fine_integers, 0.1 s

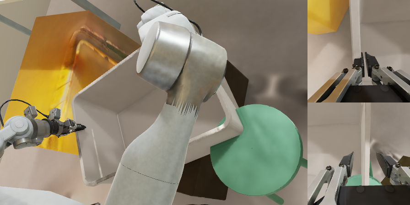R 579 48 -171, 19 20 -96, 58 -81 -6, 50. L 278 533 -235, 21 3 -98, 56 -83 9, 5. Camera 198 -528 710, 17 61 -78, 23 -79 -57
57866,4760,-17090,-28466,-8946,-3603,5019,27772,53294,-23473,29524,9167,3359,487

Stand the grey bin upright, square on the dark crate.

53980,4358,-16760,-28249,-9117,-4054,4198,27772,53294,-23473,29527,9162,3360,0
